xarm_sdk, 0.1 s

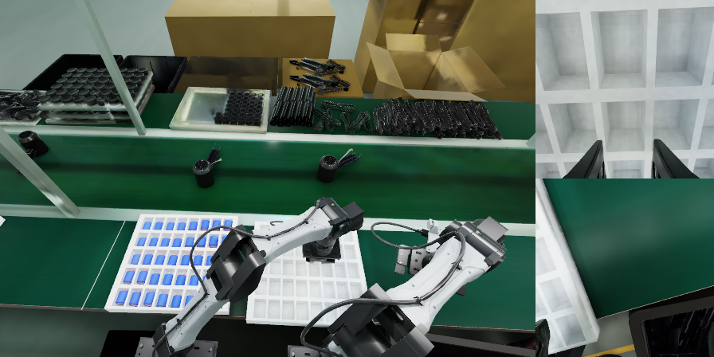R 182 -410 192, 22 -7 -97, -32 -95 -1, 97. L 255 -178 81, 1 1 -100, -2 -100 -1, 32. Camera -89 -48 853, 65 3 -76, 5 -100 0
right.set_servo_cartesian([181.6, -409.7, 191.7, -179.5, -13.4, -18.5])
right.set_gripper_position(841)
left.set_servo_cartesian([255.4, -177.6, 80.8, -179.5, -0.6, -0.9])
left.set_gripper_position(273)

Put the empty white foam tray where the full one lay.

right.set_servo_cartesian([182.8, -420.4, 211.3, -179.9, -16.7, -19.8])
right.set_gripper_position(849)
left.set_servo_cartesian([245.2, -187.4, 77.6, -178.7, 0.3, -0.4])
left.set_gripper_position(284)
